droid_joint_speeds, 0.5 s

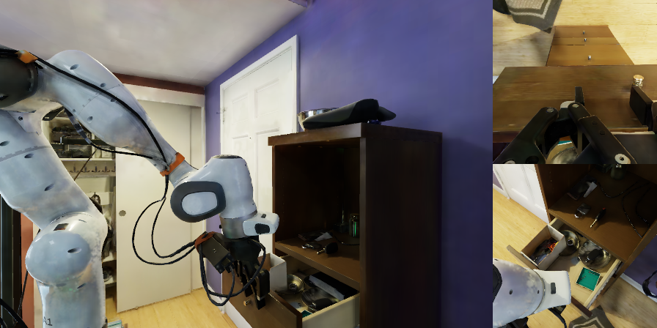R joints -3 -27 -20 -164 -6 149 -19, 373 -119 187, 22 3 -97, -7 100 2, 50. Camera 100 -621 511, 45 90 -1, 90 -45 0

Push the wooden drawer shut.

[0.35, 0.51, -0.13, 0.41, 0.58, 0.26, -0.32, 0.42]
